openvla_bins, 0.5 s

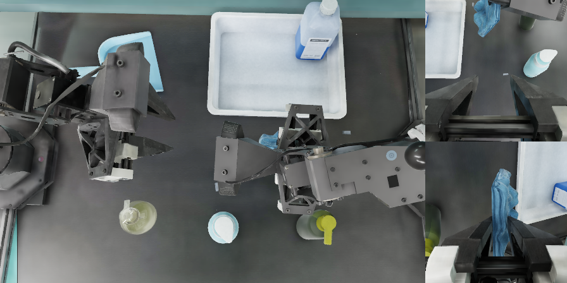R 125 14 606, 2 -10 99, 6 -99 -10, 13. L -63 -12 518, 70 20 69, -2 97 -25, 38. Camera 803, -1 -26 -97

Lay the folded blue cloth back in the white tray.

109 89 163 137 128 125 0 128 128 128 128 128 128 152
